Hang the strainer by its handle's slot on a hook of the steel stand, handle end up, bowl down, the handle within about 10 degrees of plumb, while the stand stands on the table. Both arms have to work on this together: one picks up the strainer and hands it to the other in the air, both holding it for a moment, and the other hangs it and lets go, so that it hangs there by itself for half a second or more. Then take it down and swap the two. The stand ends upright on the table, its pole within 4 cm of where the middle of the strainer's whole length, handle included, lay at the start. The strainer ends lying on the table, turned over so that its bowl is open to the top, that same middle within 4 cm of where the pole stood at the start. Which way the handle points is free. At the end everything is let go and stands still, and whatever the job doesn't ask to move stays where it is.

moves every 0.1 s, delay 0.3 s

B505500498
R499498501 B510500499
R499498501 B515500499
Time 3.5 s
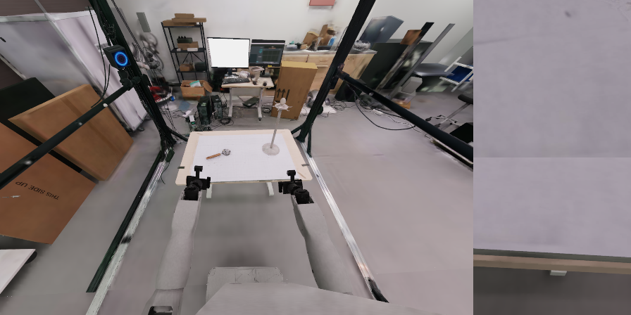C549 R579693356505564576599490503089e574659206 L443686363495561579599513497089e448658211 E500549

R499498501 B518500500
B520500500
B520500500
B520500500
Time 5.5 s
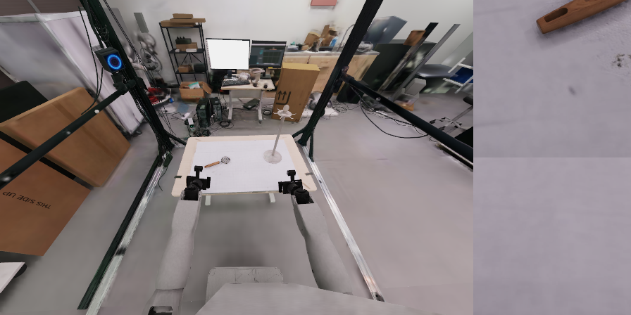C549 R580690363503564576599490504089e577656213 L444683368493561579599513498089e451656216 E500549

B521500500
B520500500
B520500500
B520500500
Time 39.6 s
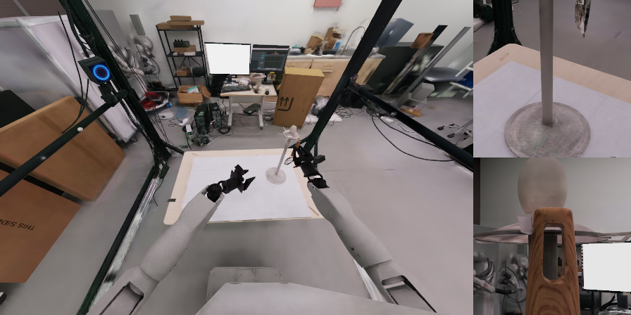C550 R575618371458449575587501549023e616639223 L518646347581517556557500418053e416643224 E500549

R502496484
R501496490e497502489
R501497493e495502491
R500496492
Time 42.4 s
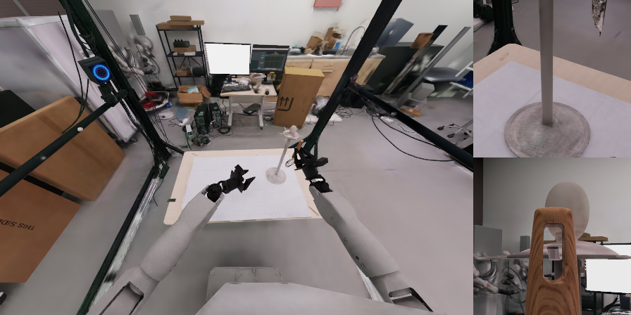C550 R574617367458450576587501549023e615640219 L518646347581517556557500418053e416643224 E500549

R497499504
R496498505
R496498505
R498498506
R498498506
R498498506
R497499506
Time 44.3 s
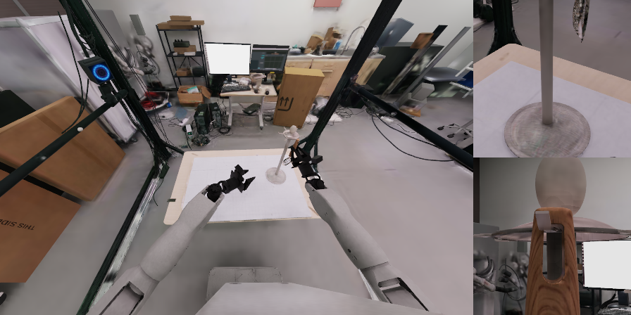C550 R572620372459450576588502548023e612641223 L518646347581517556557500418053e416643224 E500549

R500499500500500500532
R500499500500500500532
R500499500500500500527
R500499500500500500507
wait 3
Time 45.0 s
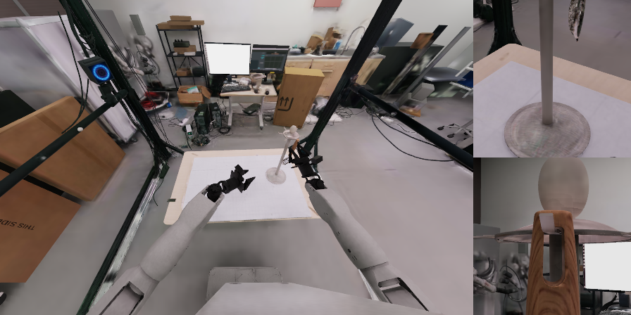C550 R572620372459450576588502548053e612641223 L518646347581517556557500418053e416643224 E500549

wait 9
R500499500500500500460 L500499500500500500519
R500499500500500500460 L500499500500500500519
R500499500500500500462 L500499500500500500511
R500499500500500500478
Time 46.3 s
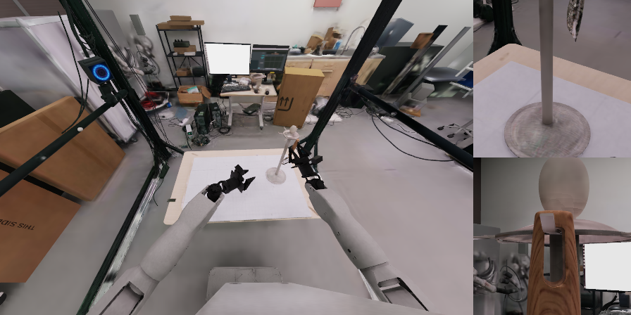C550 R572620372459450576588502548038e612641223 L518646347581517556557500418061e416643224 E500549

R500499500500500500478
R500499500500500500478
hold
R500494500
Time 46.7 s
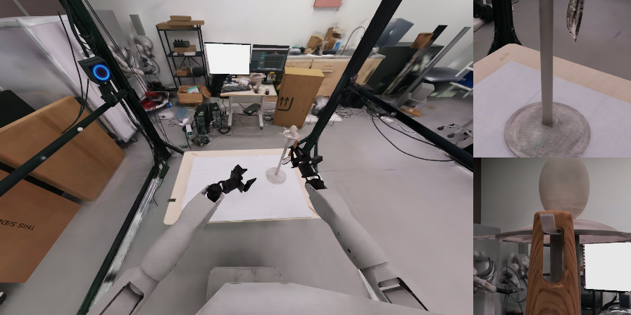C550 R572620372459450576588502548023e612641223 L518647347581517556557500418071e416643224 E500549

R500489500
R503489497
R504491493
R508495490
R509498489
R509502483
R511501478
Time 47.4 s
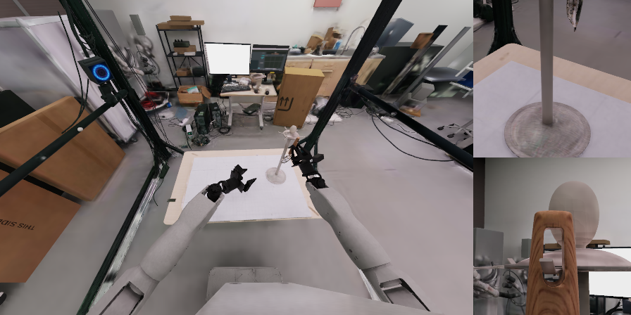C550 R572615371458448575587500549023e614641222 L518647347581517556557500418071e416643224 E500549

R512504475496501499490
R513509473494502498490
R509514478490502496490
R506519484487503495490
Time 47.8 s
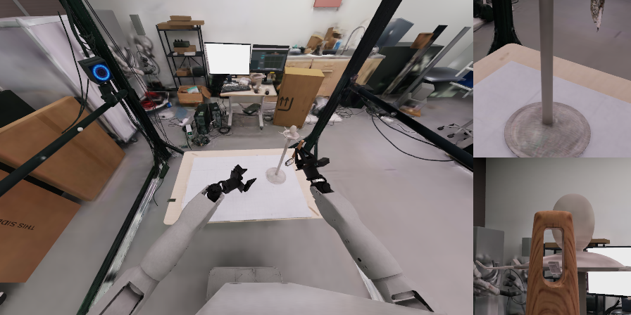C550 R576616362459451577588501548023e619638213 L518647347581517556557500418071e416643224 E500549

R503520488486503494490e511491477 L512498509
R504519489486503493490e510491479 L524499518
R503513492490503496490 L524496516
R502513492490502496490 L524490519
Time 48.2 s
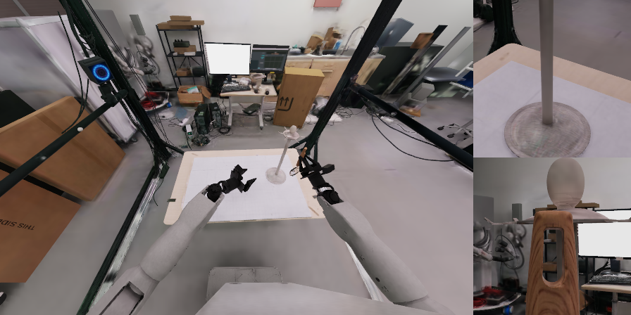C550 R578623356459466585589503545023e623636204 L519648347581518556557500418071e418644226 E500549

R504517492487503494490 L526493521
R503513493490503495490 L519497520
R504513492490503495490 L524494519
R504517492487503494490 L527494521
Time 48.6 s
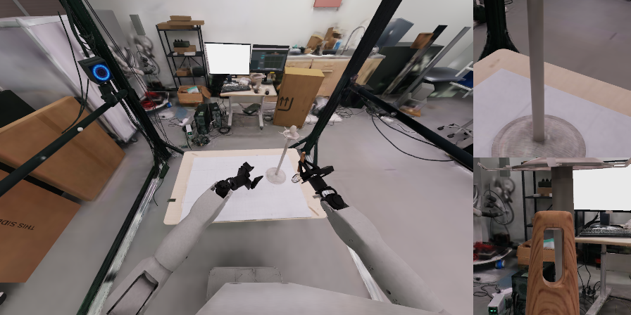C550 R579630354461483590591504541023e626633199 L529648354581518556557500418071e426645232 E500549

R501512493490502496490 L521497516
R503513492490503495490 L523494518
R504516492487504494490 L526494521
R502512492490502496490 L520497519
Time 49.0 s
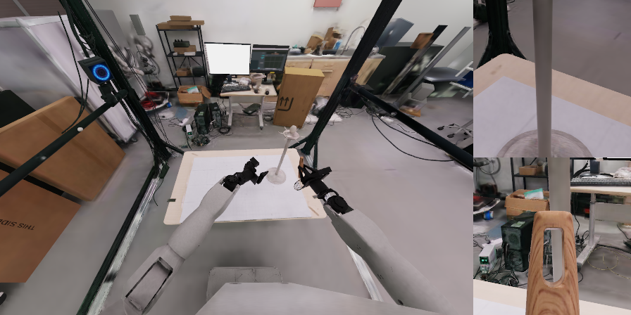C550 R580636351464502593593503536022e630630196 L539648361581518555556499417071e435645241 E500549

R503512493490502496490 L523492517
R503514493489503496490 L523493517
R502512493490503496490 L520497518
R501506496495502498490 L513494511e517497508
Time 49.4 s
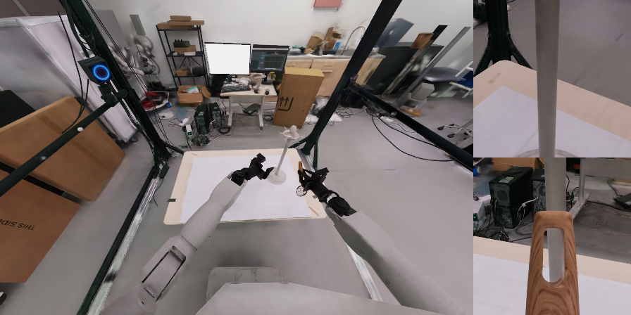C550 R581642349468516593595502532023e632628194 L547648367581518555556499417071e442645246 E500549

R501505496495501498490 L511494509e514498506
R501506496494501498490 L512496508
R501506496495501498490 L511497508
R501505497496501498490 L509496508
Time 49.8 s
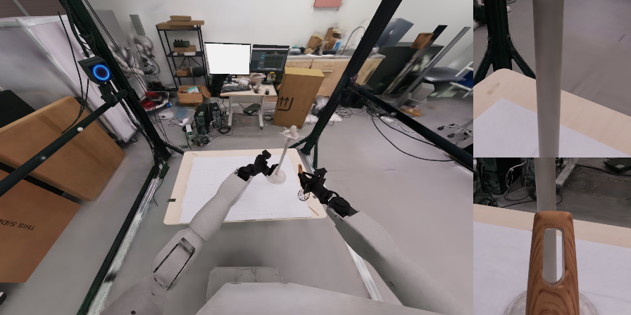C550 R582645347472526592596501529023e634627194 L553648372581518556557500418071e449644251 E500549

R501504497496501498490 L508495507
R500503497496501499490 L507496506
R500503497497501499490 L506496506
R500503497497501498490 L506496506
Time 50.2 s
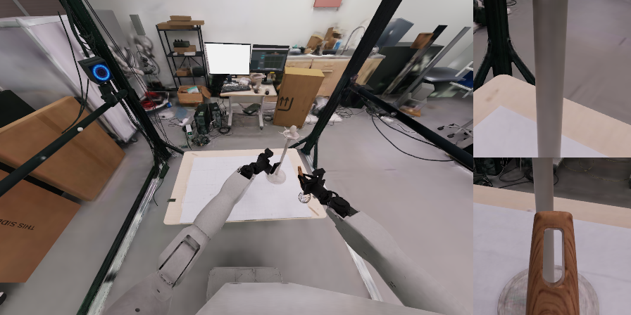C550 R582648346474533591596501527022e634627194 L556648374581518556557499418071e452643253 E500549

R501502498497501498490 L506496505
L504496503
L502496501
L500497501
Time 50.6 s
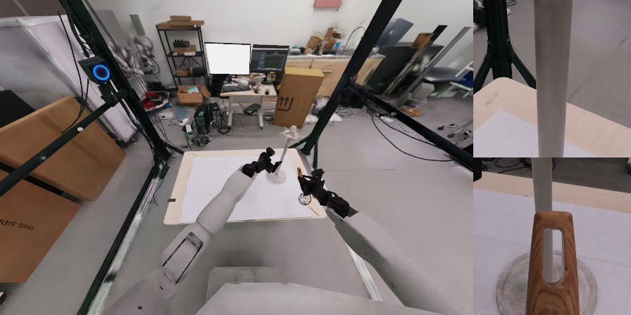C550 R582650345476537589597500526022e634627194 L558648376581518556557499418071e454642255 E500549

L500497501
L500497501
L500497501
L500497501
L500497501
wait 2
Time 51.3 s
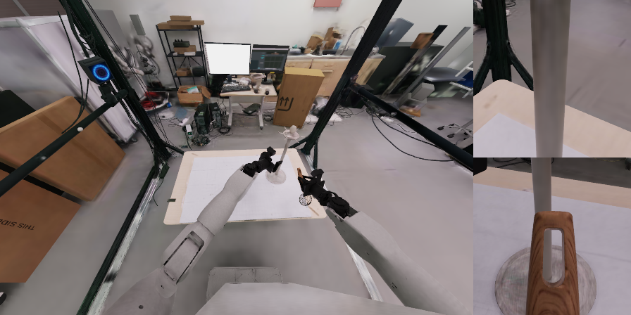C550 R583650345476538589597500526022e634626194 L559648376581518556557499418071e455642255 E500549

hold
L509499506
L517499511499499499500
L520497513
L515494507
L510496506
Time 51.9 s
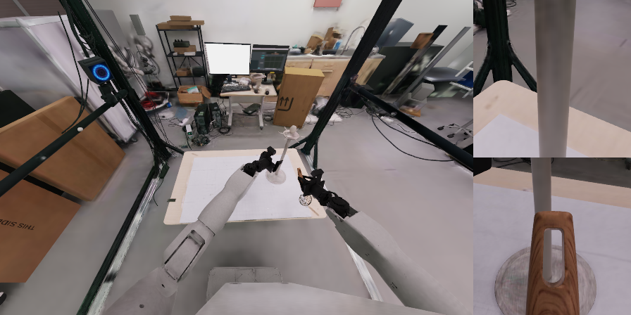C550 R583650345476538589597500526022e634626194 L561649379580519556557499418071e457641257 E500549

L509498506
L508499507
L507499506
L508497505
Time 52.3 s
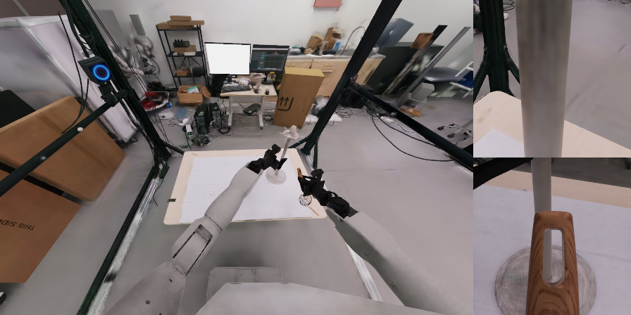C550 R583650345476538589597500526022e634626194 L566647381581518556557498418071e462640260 E500549

L507498505
L506498505
L506498504
L504498502e498495506
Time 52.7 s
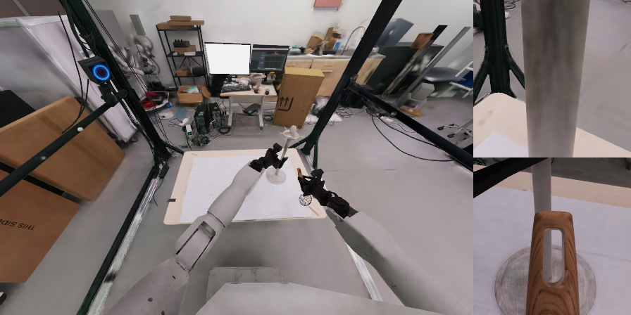C550 R583650345476538589597500526022e634626194 L569648384581518556557498418071e465638262 E500549

L502498501e496496505
L500498501
L496499502
L496500502
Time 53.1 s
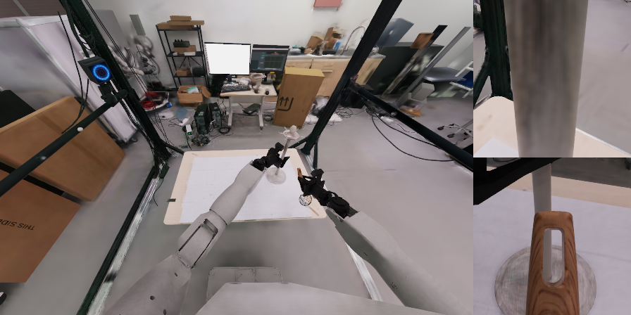C550 R583650345476538589597500526022e634626194 L573647383581518555556499417071e466637263 E500549

L497499502
L498499501
hold
hold
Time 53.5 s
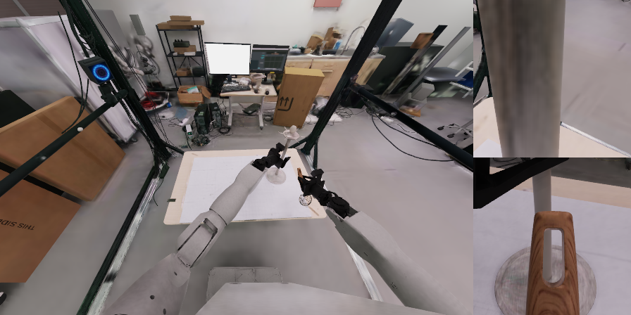C550 R583650345476538589597500526022e634626194 L572648384581518556557499418071e465637264 E500549

L500499500500500500460
L500499500500500500460
L500499500500500500460
L500499500500500500464
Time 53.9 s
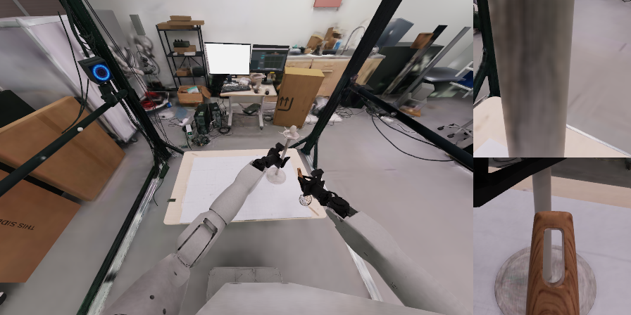C550 R583650345476538589597500526022e634626194 L571648384581518556557499418047e465637264 E500549

L500499500500500500480
L501499499500500500484
L501499499500500500484
L501499500500500500484
